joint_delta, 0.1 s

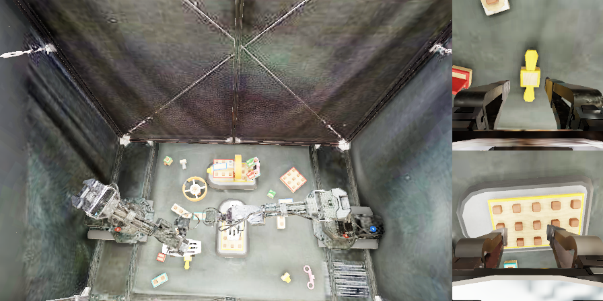R joints 3 22 -8 0 75 8, -25 -11 119, -1 -1 -100, -100 7 1, 52. L joints -24 -1 37 -3 52 -115, -135 198 62, -4 -1 -100, 4 -100 0, 45. Camera -219 19 1228, 44 2 -90, 3 -100 0

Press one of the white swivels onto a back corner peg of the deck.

R494430547501521573501 L602443553450503568501
